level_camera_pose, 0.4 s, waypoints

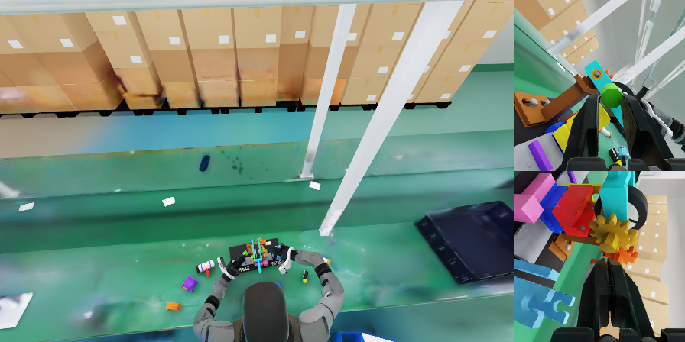R 57 1015 386, -88 33 35, -32 -94 11, 0. L -77 1019 364, 63 -32 70, 25 -78 -57, 18. Camera 1129, -1 75 66, 100 1 0
R514754347412533535468406511000 L481755341563468570525422443018

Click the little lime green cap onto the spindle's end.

L481754341564467570525423442000
